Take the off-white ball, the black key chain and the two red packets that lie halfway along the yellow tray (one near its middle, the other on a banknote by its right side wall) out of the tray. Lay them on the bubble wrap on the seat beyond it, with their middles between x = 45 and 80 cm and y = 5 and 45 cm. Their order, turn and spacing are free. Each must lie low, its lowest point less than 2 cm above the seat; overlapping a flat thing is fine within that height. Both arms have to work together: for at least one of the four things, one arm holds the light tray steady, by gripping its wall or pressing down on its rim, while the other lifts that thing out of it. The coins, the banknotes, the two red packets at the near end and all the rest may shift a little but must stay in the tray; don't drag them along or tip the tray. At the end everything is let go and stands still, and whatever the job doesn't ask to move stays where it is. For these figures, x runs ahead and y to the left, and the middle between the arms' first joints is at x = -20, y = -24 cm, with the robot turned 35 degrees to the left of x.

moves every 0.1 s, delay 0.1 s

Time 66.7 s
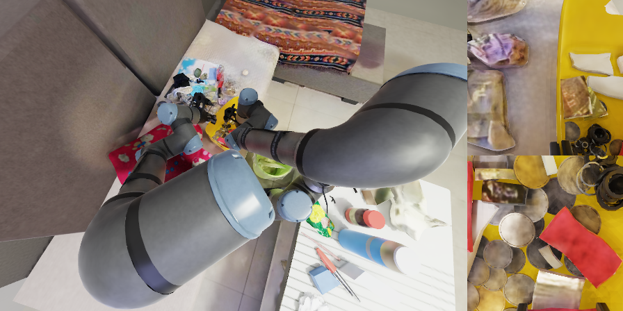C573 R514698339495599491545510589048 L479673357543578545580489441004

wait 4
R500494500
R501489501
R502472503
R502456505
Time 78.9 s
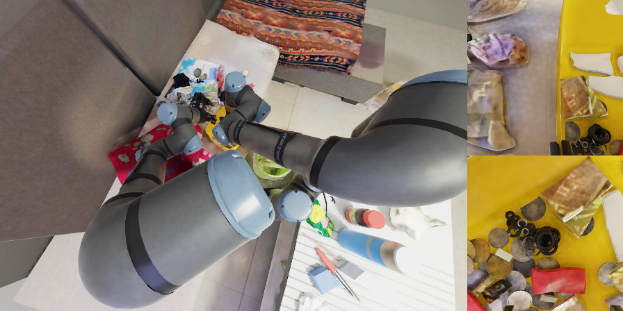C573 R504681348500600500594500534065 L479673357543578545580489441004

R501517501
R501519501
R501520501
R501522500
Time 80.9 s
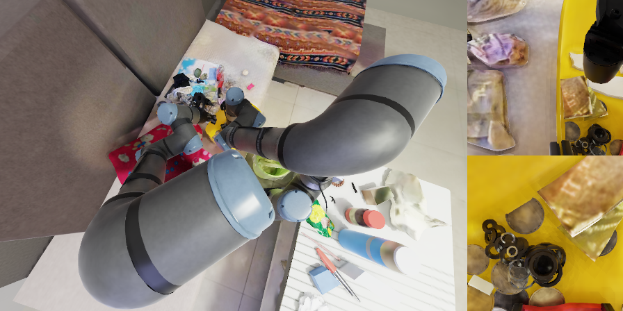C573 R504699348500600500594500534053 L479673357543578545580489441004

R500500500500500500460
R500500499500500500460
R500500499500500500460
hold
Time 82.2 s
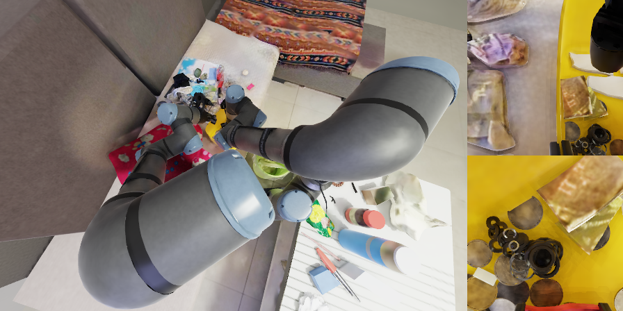C573 R504695348500600500594500534051 L479673357543578545580489441004

R513417510500508500490
R519414514500512500490
R517433512500510500490
R520432514500512500490
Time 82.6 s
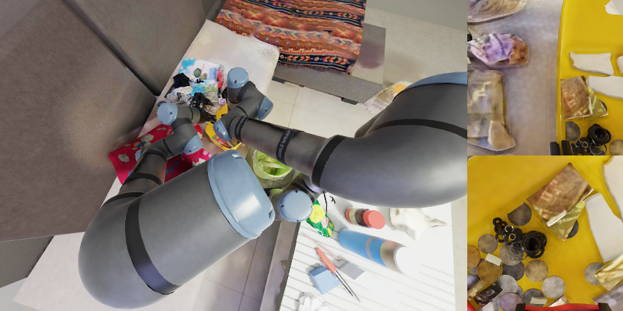C573 R507676350500600500596500529051 L479673357543578545580489441004

R522431515500513500490
R523429516500514501490
R524427517501515501490
R520438514501512501490
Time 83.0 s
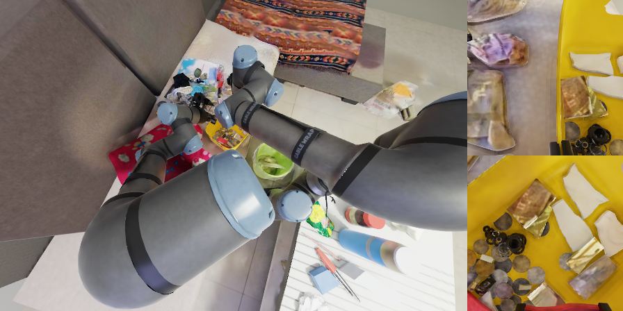C573 R512661354501600500598500519051 L479673357543578545580489441004

R516450511501510500490
R510466507500507500490
R506479504500504500490
R503487502
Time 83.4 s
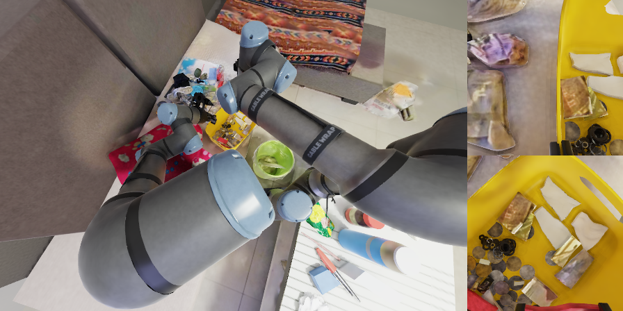C573 R516649357500600500600500510051 L479673357543578545580489441004

R502492501
R501495501
R500496500
R500497500
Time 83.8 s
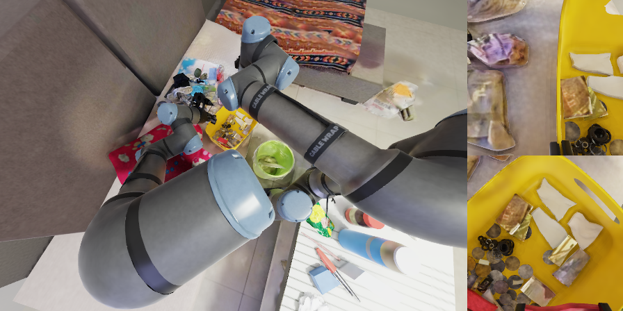C573 R517647357500600500600500509051 L479673357543578545580489441004

R499498500
hold
hold
hold
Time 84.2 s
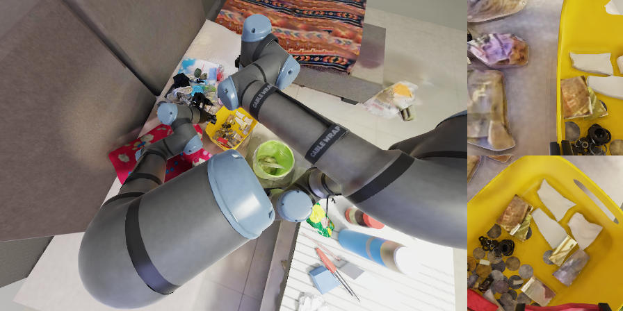C573 R517646357500600500600500508051 L479673357543578545580489441004

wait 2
R499500504
R498500515500502500490
R496500533500503500490
R496502555500506500490
R496505577500508500490
R499511598500510500490
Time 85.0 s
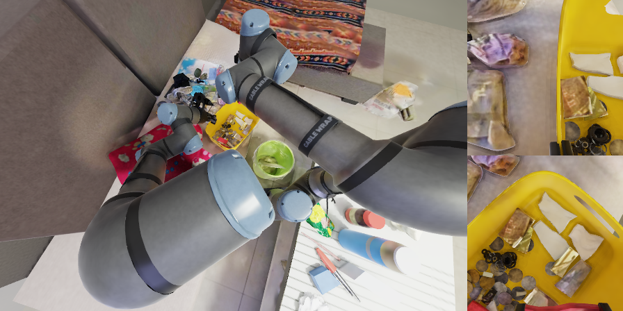C573 R516646364500600500600500506051 L479673357543578545580489441004

R504520616500511500490
R512531630500512500490
R513528603500510500490
R522537609500511500490
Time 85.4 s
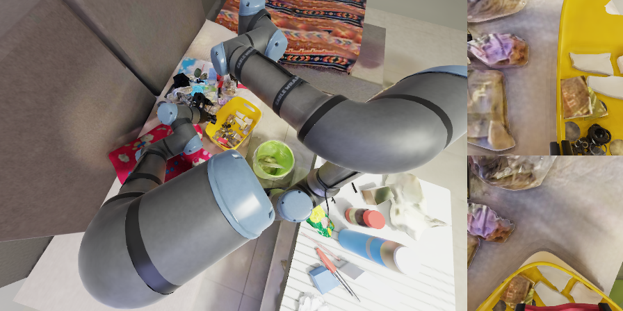C573 R516649390500600500600500497051 L479673357543578545580489441004

R532548612499511500490
R528541589499509500490
R538552596499510500490
R548562597499511499490
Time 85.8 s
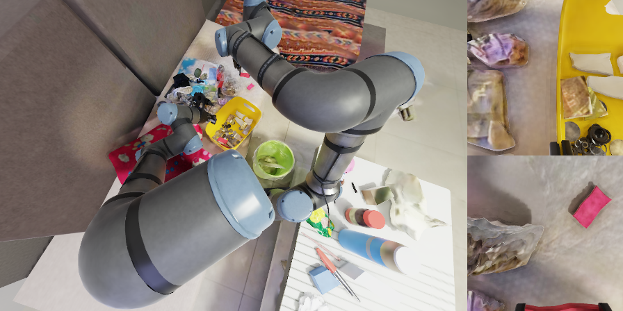C573 R521658415500600500599500488051 L479673357543578545580489441004

R540551577500509499490
R549560579500509499490
R556566575500509500490
R561571573500510500490
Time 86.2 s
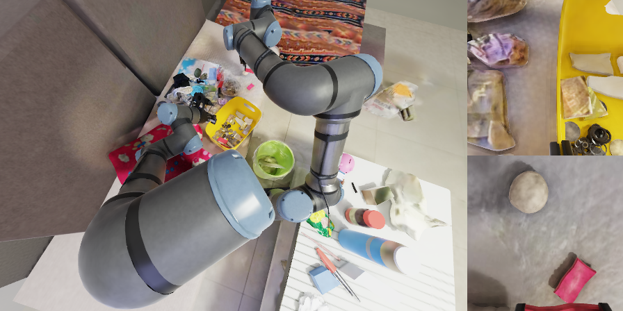C573 R531671436500600500598500480051 L479673357543578545580489441004

R563571566500509500490
R556564553500508500490
R544550538499506500490
R530534524499504500490
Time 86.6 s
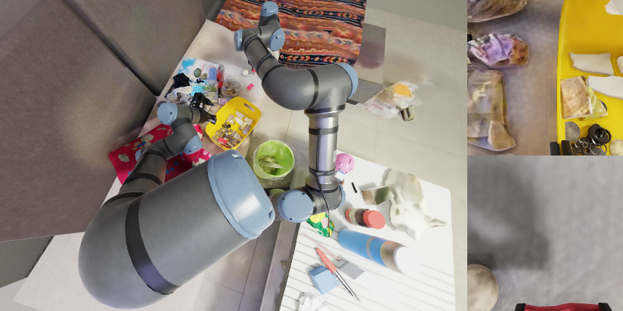C573 R545686452500600500596500473051 L479673357543578545580489441004

R518521513
R510512506
R506507502
R504505501
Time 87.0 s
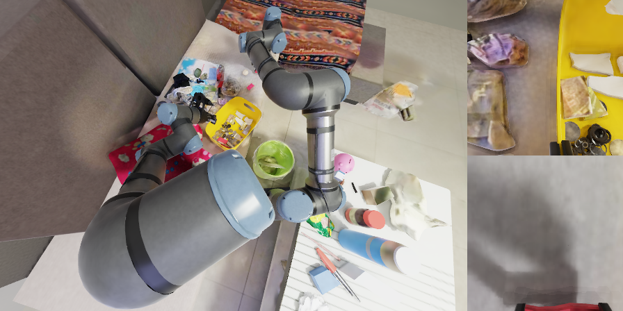C573 R550692456500600500596500471051 L479673357543578545580489441004

R503503500
R502503500
R501502500
hold
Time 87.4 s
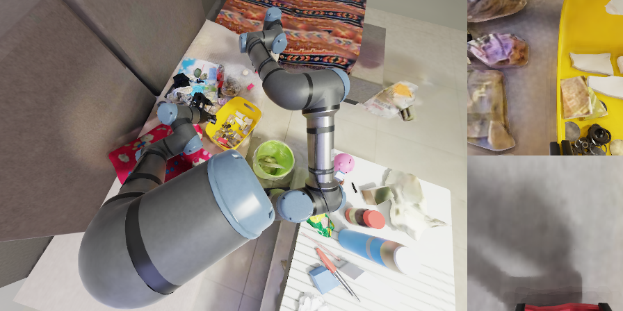C573 R551693457500600500596500470051 L479673357543578545580489441004

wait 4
R500503500
R500506500
R500508500
R500509499
R500507499500500500514
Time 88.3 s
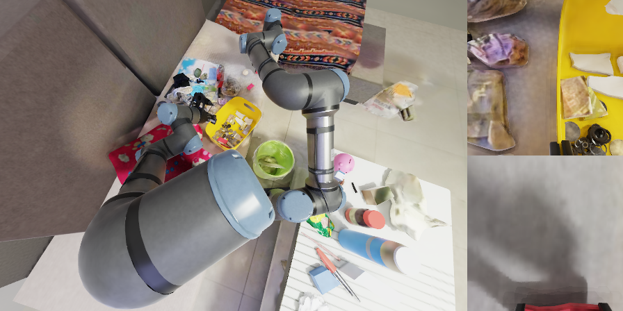C573 R551694457500600500596500470051 L479673357543578545580489441004

R500505499500500500513
R500503500500500500513
R500502500500500500513
R500502500500500500513
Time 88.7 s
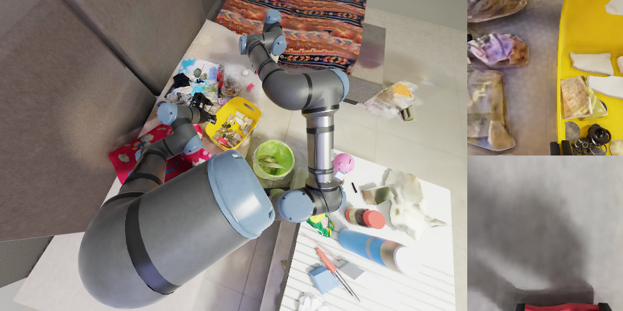C573 R551695457500600500596500470058 L479673357543578545580489441004

hold
hold
hold
hold
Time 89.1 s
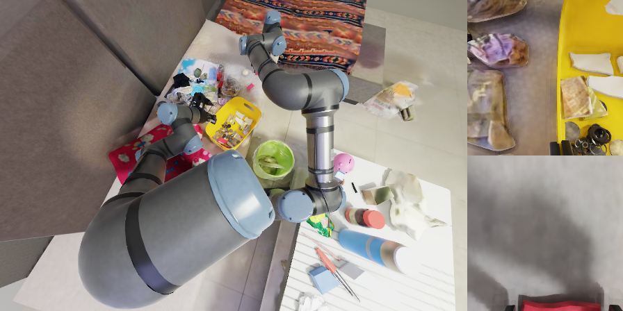C573 R551696457500600500596500470064 L479673357543578545580489441004

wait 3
R500489499
R500478499
R498459487
R496441476
R494431463501500500492
R493429451501500500492
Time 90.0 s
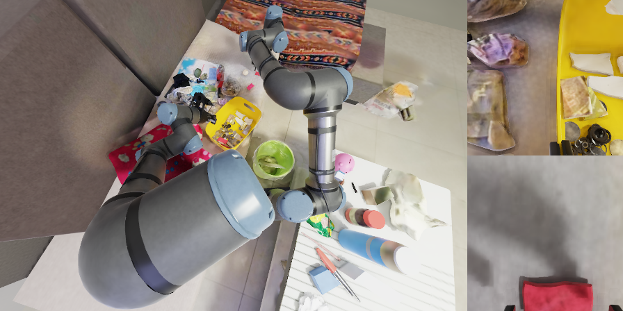C573 R551689454500600499596500470064 L479673357543578545580489441004

R493427445501500500488
R494444456500500500488
R494444455500500500493
R494443453500500500492
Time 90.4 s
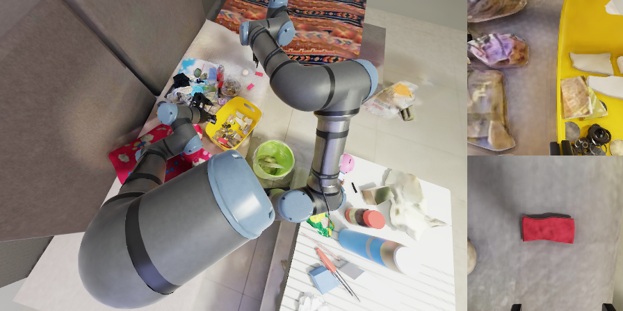C573 R549673443500600500596500471055 L479673357543578545580489441004

R493437447500500500494
R493432443500500500491
R494446455501500500491
R494445453501500500494
